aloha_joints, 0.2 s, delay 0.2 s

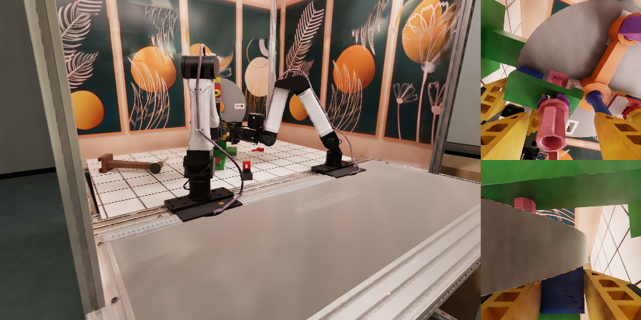R joints 45 122 44 83 20 92, 403 -2 139, 92 39 8, 5 8 -100, 36. L joints -37 97 28 71 -4 -110, 357 50 187, 84 -55 4, 15 30 94, 61. Camera -667 608 328, 80 -54 -26, -55 -83 0
[-0.645, 1.698, 0.492, 1.245, -0.063, -1.918, 0.66, 0.784, 2.125, 0.771, 1.441, 0.356, 1.602, 0.39]

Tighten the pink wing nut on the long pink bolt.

[-0.647, 1.709, 0.490, 1.242, -0.056, -1.917, 0.67, 0.784, 2.125, 0.771, 1.441, 0.356, 1.602, 0.27]
